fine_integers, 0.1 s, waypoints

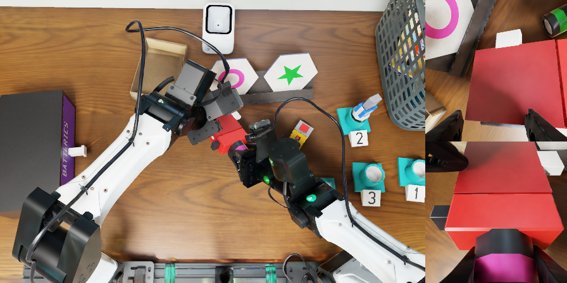R 273 -41 117, 58 56 -59, 45 -83 -33, 37. L 342 32 155, 34 -32 -88, -87 -46 -17, 46. Camera 26 34 900, 33 -2 -94, 0 -100 2
27336,-4063,11713,-23911,-4087,-10150,3704,34172,3173,15485,25080,-15754,7266,4584

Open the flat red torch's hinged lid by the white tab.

26603,-2333,7486,-24497,-5091,-12378,0,35149,2657,12447,25710,-15389,5232,4619
